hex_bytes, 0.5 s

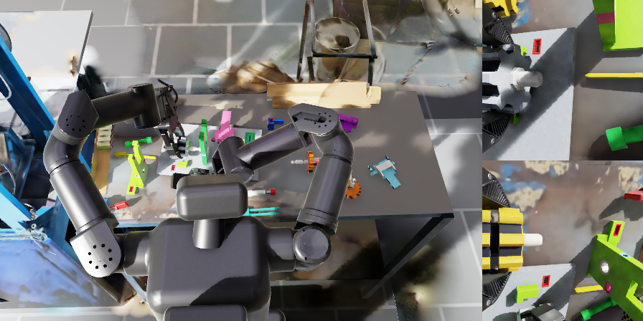R -177 1249 653, -47 80 37, 8 -38 92, 74. L -215 1226 791, 24 95 -19, 9 17 98, 74. Camera 1276, 0 85 52, 100 0 0

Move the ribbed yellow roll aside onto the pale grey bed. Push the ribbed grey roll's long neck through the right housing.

7F67F981480080080069E80C80680E80E7FC7FD6B9
